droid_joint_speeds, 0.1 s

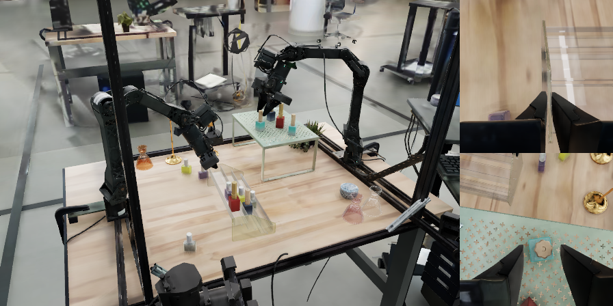R joints -33 92 90 -65 -20 -39, 153 -126 230, -9 50 -86, 99 16 -1, 32. L joints 15 92 54 -25 10 18, 68 98 84, -5 -49 -87, -100 8 1, 4. Camera -1062 483 789, 82 -32 -48, -37 -93 0

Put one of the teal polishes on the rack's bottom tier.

[0.04, 0.01, -0.11, 0.14, 0.02, 0.04, 0.65, 0.00, 0.00, 0.00, 0.00, 0.00, 0.00, 1.00]
